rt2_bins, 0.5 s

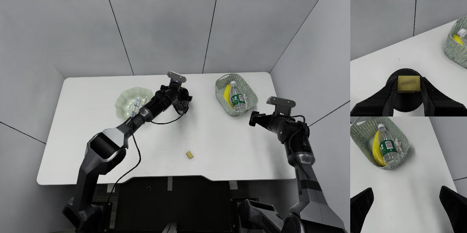R 320 -382 221, 55 -13 -82, -24 -97 0, 100. L 511 -59 150, 66 -34 -67, -46 -89 1, 32. Camera 17 -36 899, 43 1 -90, -2 -100 -2

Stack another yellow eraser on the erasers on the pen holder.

0 128 128 128 128 128 128 0 128 128 127 128 128 128 185
